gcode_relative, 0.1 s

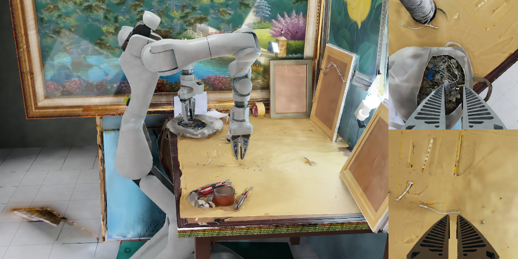R 235 33 46, 1 0 -100, 99 11 1, 17. L 51 443 102, 4 3 -100, -72 -69 -5, 39. Base. Camera -171 -1703 823, 11 93 -34, 99 -12 0

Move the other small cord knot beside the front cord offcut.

T1 G91 G1 X14.4 Y-3.5 Z0.4 A-0.1 B0.2 C-2.2 S17.6
T2 G91 G1 X0.0 Y0.0 Z0.0 A0.0 B0.0 C0.0 S39.4
